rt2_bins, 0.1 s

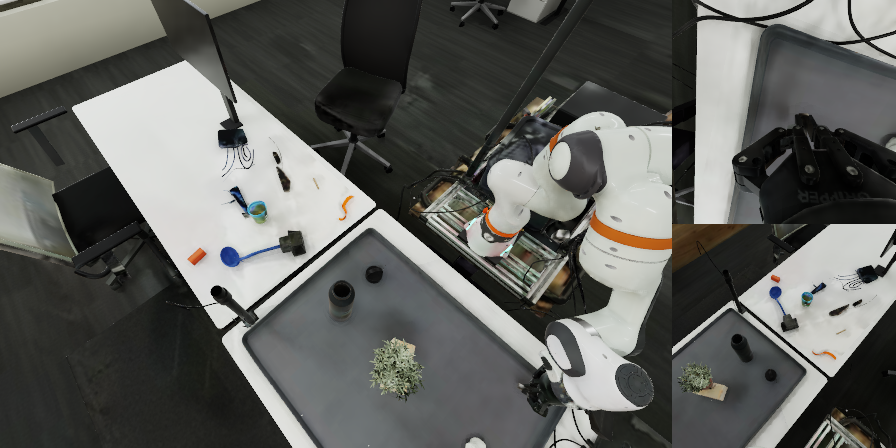R 354 352 54, 1 1 -100, 96 27 1, 13. Camera 771 -6 1002, -35 -38 -86, -74 67 0

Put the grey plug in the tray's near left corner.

0 128 128 128 128 128 128 255
